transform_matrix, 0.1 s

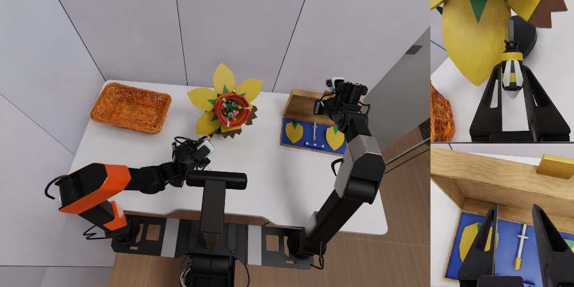R 480 -368 164, 77 4 -64, 7 -100 1, 32. L 284 51 154, 86 -37 -34, -50 -72 -48, 18. Camera -106 -4 889, 46 2 -89, 8 -100 1
right matrix: 0.637 0.066 0.768 0.480 0.052 -0.998 0.042 -0.368 0.769 0.013 -0.639 0.164; gripper: 0.032
left matrix: 0.065 -0.502 0.862 0.284 -0.586 -0.719 -0.374 0.051 0.808 -0.481 -0.341 0.154; gripper: 0.018

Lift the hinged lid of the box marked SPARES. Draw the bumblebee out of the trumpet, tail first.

right matrix: 0.517 0.317 0.795 0.454 0.222 -0.947 0.233 -0.317 0.827 0.056 -0.560 0.170; gripper: 0.054
left matrix: 0.158 -0.669 0.727 0.251 -0.583 -0.657 -0.478 0.046 0.797 -0.348 -0.493 0.122; gripper: 0.004
